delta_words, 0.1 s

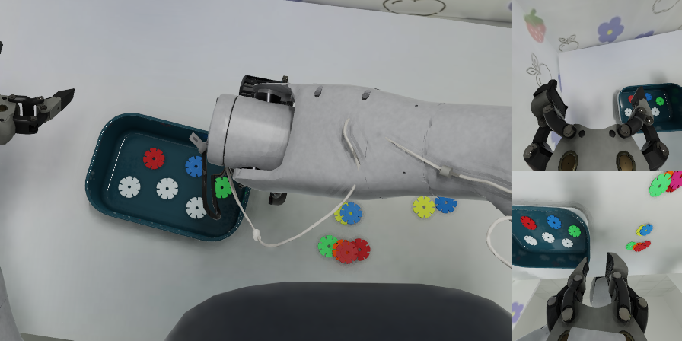R 9 893 158, 2 100 -1, 98 -2 -18, 31. L -304 802 286, 25 57 78, 95 2 -32, 121. Camera 1020, 0 98 19, 100 0 0

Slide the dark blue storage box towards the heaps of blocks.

R left 13 down 10 near 6 cw 2 tipleft 1 close 1
